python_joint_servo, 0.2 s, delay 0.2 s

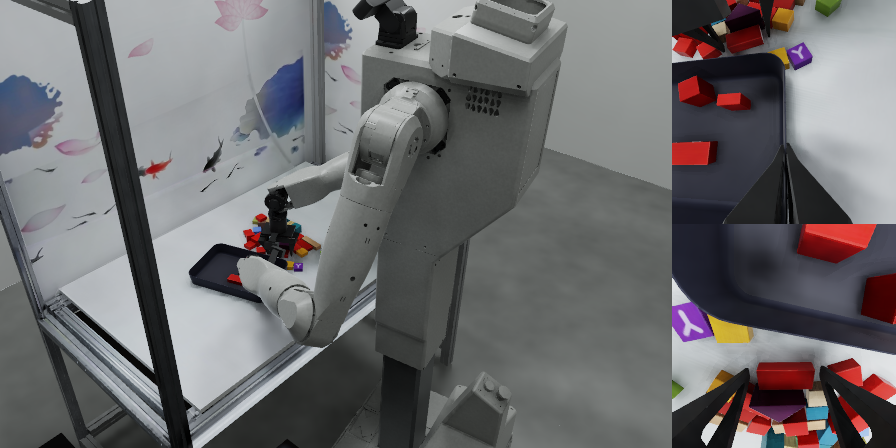R joints -31 -25 62 69 42 -17 68, 535 -99 20, 0 1 -100, 93 36 0, 77. L joints 5 31 -40 -85 -14 12 44, 445 66 31, 17 -61 -78, -99 -12 -12, 3. Torso joints -135. Base. Camera -519 1278 1311, 43 -71 -56, -86 -52 0
right.servo_j([-0.540, -0.433, 1.078, 1.199, 0.727, -0.300, 1.188])
right.gripper.move(0.077)
left.servo_j([0.083, 0.539, -0.690, -1.480, -0.243, 0.204, 0.776])
left.gripper.move(0.003)
torso.move(-0.135)
base.move(0.000, 0.000, 0.000)

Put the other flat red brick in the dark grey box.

right.servo_j([-0.540, -0.429, 1.083, 1.194, 0.730, -0.294, 1.188])
right.gripper.move(0.050)
left.gripper.move(0.000)
